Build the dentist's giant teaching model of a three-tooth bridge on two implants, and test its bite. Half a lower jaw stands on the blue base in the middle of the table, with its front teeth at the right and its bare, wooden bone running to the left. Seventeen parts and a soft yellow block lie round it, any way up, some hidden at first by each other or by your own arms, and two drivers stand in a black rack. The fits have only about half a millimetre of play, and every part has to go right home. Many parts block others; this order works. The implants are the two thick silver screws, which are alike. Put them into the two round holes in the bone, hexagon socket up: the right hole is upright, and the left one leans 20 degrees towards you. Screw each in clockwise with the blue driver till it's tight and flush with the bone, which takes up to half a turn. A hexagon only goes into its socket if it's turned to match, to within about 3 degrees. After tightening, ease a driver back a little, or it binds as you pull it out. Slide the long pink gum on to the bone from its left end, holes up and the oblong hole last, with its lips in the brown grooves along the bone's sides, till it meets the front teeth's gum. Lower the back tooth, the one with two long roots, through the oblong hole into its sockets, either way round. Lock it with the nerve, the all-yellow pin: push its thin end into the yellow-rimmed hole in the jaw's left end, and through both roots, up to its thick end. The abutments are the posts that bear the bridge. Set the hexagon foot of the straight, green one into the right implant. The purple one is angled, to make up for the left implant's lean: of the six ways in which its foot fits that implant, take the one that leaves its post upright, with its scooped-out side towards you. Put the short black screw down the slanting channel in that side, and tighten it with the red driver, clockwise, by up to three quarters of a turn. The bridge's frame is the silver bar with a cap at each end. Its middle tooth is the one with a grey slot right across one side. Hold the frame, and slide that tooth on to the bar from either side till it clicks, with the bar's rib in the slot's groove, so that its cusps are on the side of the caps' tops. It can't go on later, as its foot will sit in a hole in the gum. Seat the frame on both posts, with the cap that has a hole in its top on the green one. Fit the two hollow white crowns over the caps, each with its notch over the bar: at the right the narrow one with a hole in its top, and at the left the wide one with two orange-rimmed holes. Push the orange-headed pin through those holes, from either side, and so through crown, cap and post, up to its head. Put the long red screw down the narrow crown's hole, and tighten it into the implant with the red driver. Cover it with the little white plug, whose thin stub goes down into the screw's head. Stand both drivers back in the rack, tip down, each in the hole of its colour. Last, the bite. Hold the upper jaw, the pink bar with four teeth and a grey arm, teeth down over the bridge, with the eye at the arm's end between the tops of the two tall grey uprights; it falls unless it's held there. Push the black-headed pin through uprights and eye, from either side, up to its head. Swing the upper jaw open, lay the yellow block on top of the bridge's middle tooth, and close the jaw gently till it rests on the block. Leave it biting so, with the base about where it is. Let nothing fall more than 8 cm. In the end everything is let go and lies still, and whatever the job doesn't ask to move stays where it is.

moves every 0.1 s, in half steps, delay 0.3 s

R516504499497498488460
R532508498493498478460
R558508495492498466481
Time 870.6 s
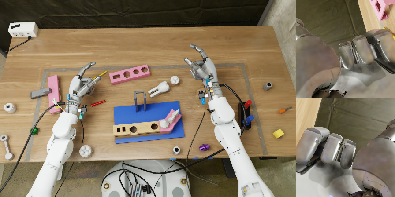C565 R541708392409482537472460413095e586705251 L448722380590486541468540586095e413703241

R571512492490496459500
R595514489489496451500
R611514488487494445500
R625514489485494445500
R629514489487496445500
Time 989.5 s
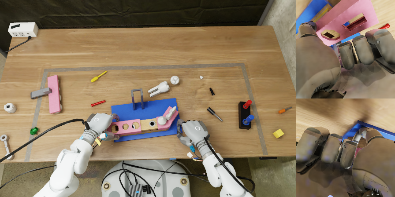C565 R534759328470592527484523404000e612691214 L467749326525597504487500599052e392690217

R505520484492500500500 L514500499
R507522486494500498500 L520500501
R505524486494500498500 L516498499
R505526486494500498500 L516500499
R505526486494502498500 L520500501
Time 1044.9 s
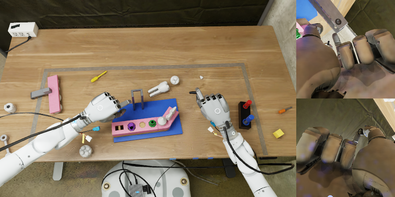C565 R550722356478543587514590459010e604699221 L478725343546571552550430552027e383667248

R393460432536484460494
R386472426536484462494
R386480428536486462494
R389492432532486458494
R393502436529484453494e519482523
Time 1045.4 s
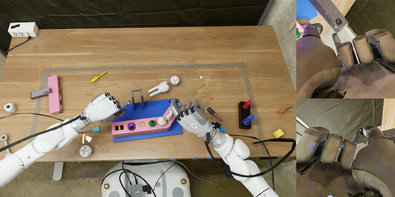C565 R528712342475525594551586490010e609694220 L478725343546571553549430552027e383668247

R407512447523484449494e524476535
R416518453519484447494
R432522466517486445494
R439524473515490445494
R451524483511492447494
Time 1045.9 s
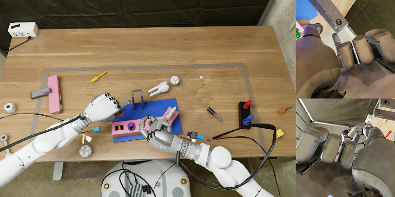C565 R501713326470511595581556519010e612691223 L478725343546571553549430552027e383668247

R455522486509492450494
R466516498508496462494
R470514502507498474494
R479522511505498488494
R487528513
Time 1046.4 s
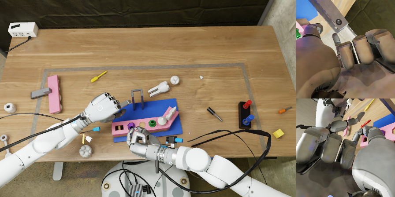C565 R489725319470519593595507530010e611691236 L478725343546571553549430552027e383668247

R497524512
R500512504e503494510 Le502508494
Re503492510 Le502508494
hold
hold
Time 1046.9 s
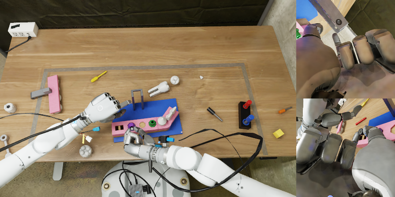C565 R485731320471520594595495531010e606695242 L478725343546572552549430552027e383668247

hold
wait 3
R500500500502498504494
R498502500501496510494
R502510500501496510494
R504512502501496510494
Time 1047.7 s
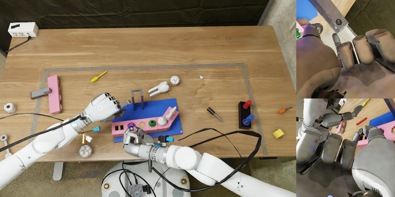C565 R484730321470519594595496531010e607694243 L478725343546571553549430552027e383669247

R504516502500498506494
R504518504500500502494
R500510502e504494506
R498506498e504494506
hold
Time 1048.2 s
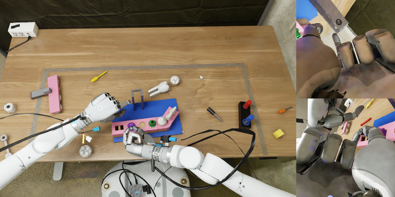C565 R484732321466515593594503534010e608693241 L478725343546571553549430552027e383669247

hold
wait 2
R498504502
R498508502
R498508504
R498508502
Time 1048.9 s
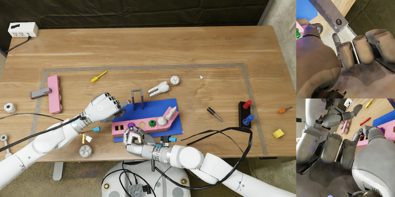C565 R484733322466515593594504534010e609693242 L478725343546571553549430552027e383669247

R498510504
R498510502
R498510502e501496512
R498510504e501494512
R500512506
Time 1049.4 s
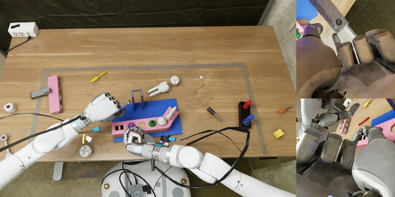C565 R484735323466515593594503534010e608693242 L478725343546571553549430552027e383669247

R500510506
R498508504
R498508502
R498510502
R498512502
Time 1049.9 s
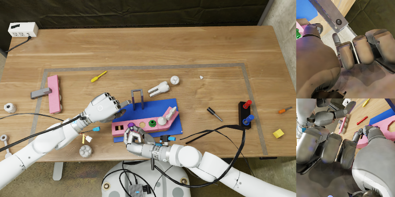C565 R484738323466515593594503534010e608693243 L478725343546571553549430552027e383669247

R498510504e501496512
R496510504e501494514
R500506504
R500500500
hold
